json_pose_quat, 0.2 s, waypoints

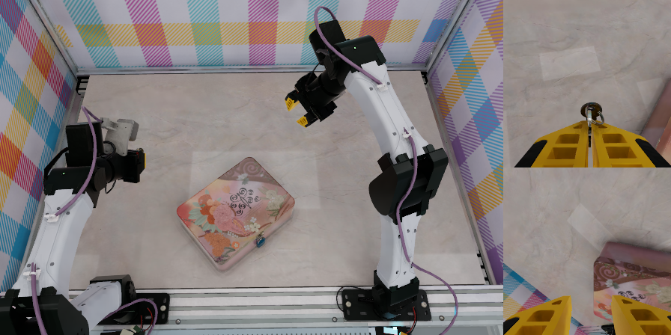R 393 -103 233, 14 42 -90, -72 -58 -38, 29. L 307 270 182, 64 -26 -72, -24 -96 14, 1. Camera -155 4 943, 49 0 -87, -1 -100 -1
{"right": {"position": [0.393, -0.103, 0.233], "rotation": [0.226, -0.889, 0.398, 0.023], "gripper": 0.029}, "left": {"position": [0.307, 0.270, 0.182], "rotation": [0.109, 0.923, -0.087, 0.359], "gripper": 0.001}}

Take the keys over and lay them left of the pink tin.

{"right": {"position": [0.395, -0.106, 0.234], "rotation": [0.230, -0.890, 0.393, 0.015], "gripper": 0.030}, "left": {"position": [0.293, 0.304, 0.163], "rotation": [0.079, 0.949, -0.062, 0.297], "gripper": 0.000}}
